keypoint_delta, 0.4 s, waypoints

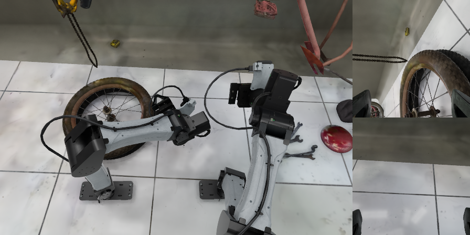R 230 537 410, -1 52 85, 100 -1 2, 98. L -53 653 415, -37 33 87, 36 91 -19, 76. Camera 867, 0 88 48, 100 0 0

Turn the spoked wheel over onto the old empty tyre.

R500500500 L498511501503517486499513500
